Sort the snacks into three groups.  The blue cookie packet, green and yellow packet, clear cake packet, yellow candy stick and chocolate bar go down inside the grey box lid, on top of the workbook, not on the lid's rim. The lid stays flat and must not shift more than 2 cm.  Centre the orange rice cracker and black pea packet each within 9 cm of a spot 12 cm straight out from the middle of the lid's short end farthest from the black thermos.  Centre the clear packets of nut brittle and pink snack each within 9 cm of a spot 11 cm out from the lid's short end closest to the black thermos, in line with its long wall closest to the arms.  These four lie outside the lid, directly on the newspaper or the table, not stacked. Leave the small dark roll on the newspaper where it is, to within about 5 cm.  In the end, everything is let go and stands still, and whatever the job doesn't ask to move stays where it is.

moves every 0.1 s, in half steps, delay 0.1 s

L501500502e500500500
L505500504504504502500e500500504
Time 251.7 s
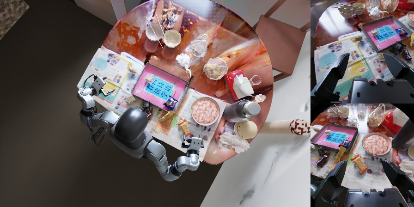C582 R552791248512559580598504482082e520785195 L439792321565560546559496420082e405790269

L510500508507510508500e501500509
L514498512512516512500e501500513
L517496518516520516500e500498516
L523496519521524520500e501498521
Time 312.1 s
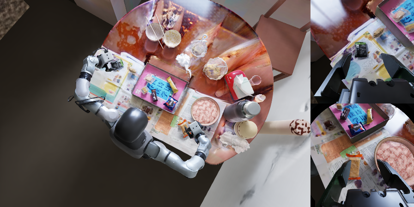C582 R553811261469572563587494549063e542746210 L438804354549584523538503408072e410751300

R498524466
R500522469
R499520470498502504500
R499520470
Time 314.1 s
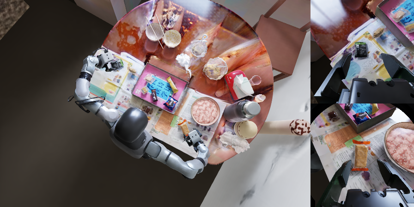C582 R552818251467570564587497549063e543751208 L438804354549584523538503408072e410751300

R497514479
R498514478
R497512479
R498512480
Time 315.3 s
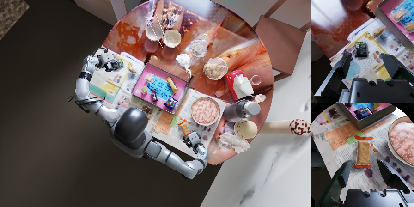C582 R551820248467571563588499548063e542752208 L438804354549584523538503408072e410751300

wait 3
R499508505
R496520512
R493520511
R494522510
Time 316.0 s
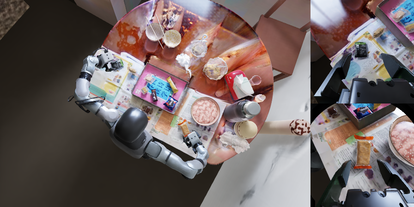C582 R551823249467570563588499548063e543754208 L438804354549584523538503408072e410751300

R494524513
R494520513
R496522512
R495524515
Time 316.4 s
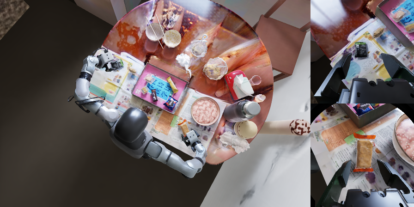C582 R550826250467571563588499548063e543756208 L438804354549584523538503408072e410751300

R495520515
R497516511
R497516511
R496514509
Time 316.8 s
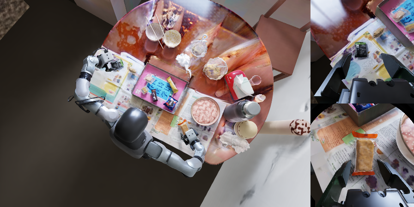C582 R549829252467571563588499548063e543759208 L438804354549584523538503408072e410751300

R498512508
R499506505501498502495
R499504505501498502495
R500500504503498501492
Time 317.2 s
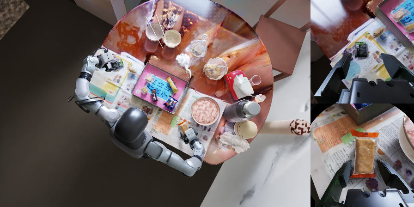C582 R549831252467571562588499548058e543761209 L438804354549584523538503408072e410751300

R500498507503500501492
R498498508503500501492
R497498507503500501492
R499500505502500499492
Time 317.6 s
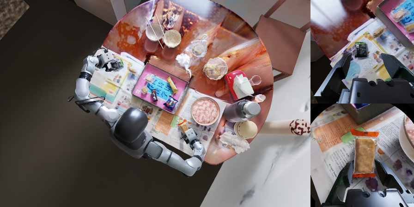C582 R549831253467571562588499548047e543761209 L438804354549584523538503408072e410751300

R498500504500500500492
R498500501500498500492
R500500500500498500495
R500500500500500500506
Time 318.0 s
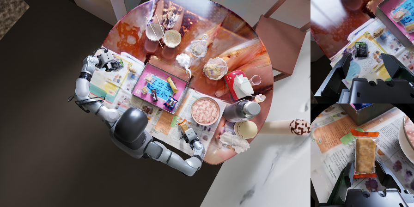C582 R548831253466570563588499548046e543761209 L438804354549584523538503408072e410751300

R500490500 L489496502
R500482500 L480490505
R500472500 L472488507
R502468499 L470490509
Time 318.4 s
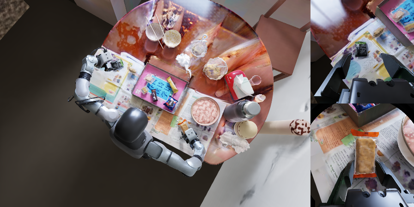C582 R549828253466570563587499549046e543758209 L436803355549584523538503408072e410751300

R499466498 L474492506
R500472500 L477494504
R498472501 L475494505
R499470498 L475492505
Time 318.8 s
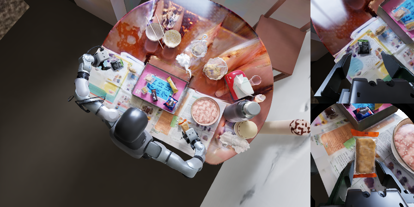C582 R549823254467570563588498548046e543753208 L432801356549584523538503407072e411751300

R499468498 L471492506
R499472498 L473492505
R492474507 L477494504
R487476513 L480494505
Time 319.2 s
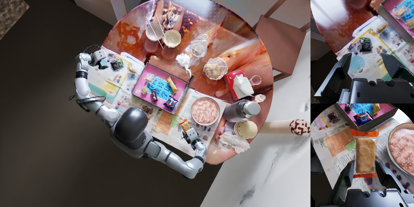C582 R548818254467570563588499548046e542748209 L429800357549584523538503407072e411752301

R483476515 L479496503
R484476516 L479496503
R485476518 L479494503
R485478518 L479494503
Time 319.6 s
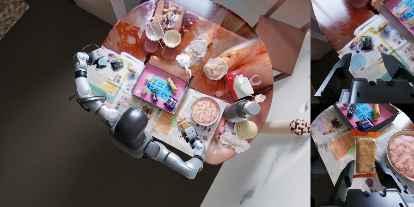C582 R545814256466570563587499549046e541744209 L426799358549584523537503407072e412752302

R489484513 L483496503
R490488511 L487498501
R490488511 L488498500
R489486513 L488496500
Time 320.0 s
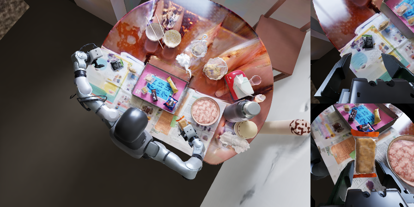C582 R543811258466570563587499548046e540742209 L424798358548585523537504407072e413753303

R489486513 L489496502
R491488512 L489498502
R492490510 L489498502
R493492509 L489498502
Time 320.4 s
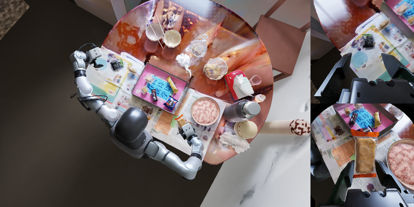C582 R541809260466570563588499548046e540740210 L423798358548585523537503407072e414754304

R493492509 L489496502
R495492508 L489498502
R495492508 L491498501
R497492507 L491498501
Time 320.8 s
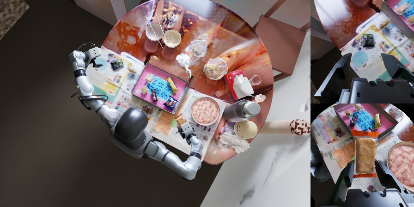C582 R540808262466570563588499548046e539739210 L422797359549584523537503407072e414754305

R497494507 L493498500
R497494507 L491498501
R497494507 L493498500
R499494505 L491498501
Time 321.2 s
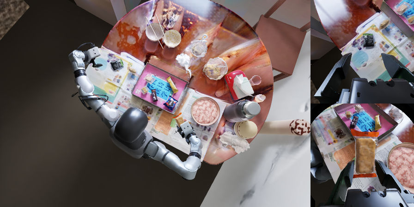C582 R539807263466570563588499548046e539738210 L421797359549584523537503407072e415755305

R498494504 L493498500
R498494504 L491498501
R497494507 L494498501
R497494507 L494498501
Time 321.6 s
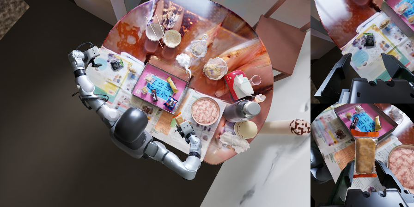C582 R538806263466570563588499548046e539737210 L421797359549585522537503407072e415755306

R497494507 L493498500
R498494504 L493498500
R498494504 L494498501
R499496503 L496498500
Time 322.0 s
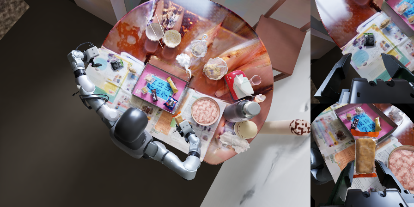C582 R537806264466570563588499548046e538737210 L420797359549584523537503407072e416756306

L496498500
L495498499
L496500500
hold
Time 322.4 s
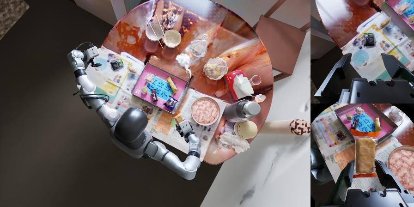C582 R537805264466570563588499548046e538737210 L420797359549584523537503407072e416756306

L496500500
hold
hold
hold
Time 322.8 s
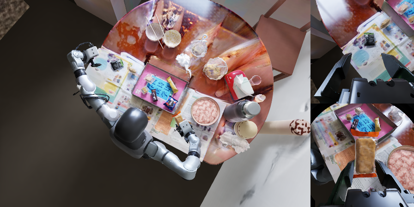C582 R537805264467570563588499548046e538737210 L420797359548584523538503407072e416756306

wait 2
R501500502e502502499
R505502509503502501500e503508498
R509506515505506501500e508516498
R514510524508510502500e512526497
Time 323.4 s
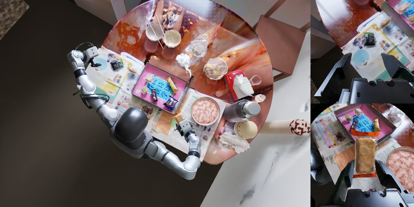C582 R538805266467569564588498547046e539738210 L419797359548584523538503407072e416757306

R521510534511512503500e516534500
R523512542512516504500e520542502
R524516551513518506500e522548506
R523516561514518508500e523556512
